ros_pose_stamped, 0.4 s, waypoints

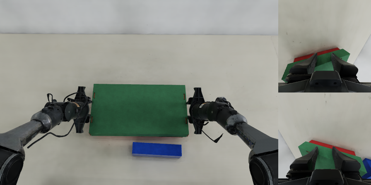R 331 -201 64, 37 19 -91, -93 -2 -38, 44. L 329 191 61, 39 -18 -90, 92 -2 40, 45. Camera 11 0 909, 42 0 -91, 2 -100 1
right_pose: {position: {x: 0.3315, y: -0.2012, z: 0.0638}, orientation: {x: -0.711, y: 0.670, z: -0.069, w: 0.201}}
right_gripper: {position: 0.0443}
left_pose: {position: {x: 0.3290, y: 0.1914, z: 0.0610}, orientation: {x: 0.709, y: 0.670, z: 0.081, w: 0.204}}
left_gripper: {position: 0.0449}

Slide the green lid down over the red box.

right_pose: {position: {x: 0.3302, y: -0.1937, z: 0.0583}, orientation: {x: -0.703, y: 0.679, z: -0.055, w: 0.202}}
right_gripper: {position: 0.0453}
left_pose: {position: {x: 0.3279, y: 0.1833, z: 0.0574}, orientation: {x: 0.705, y: 0.674, z: 0.071, w: 0.207}}
left_gripper: {position: 0.0451}
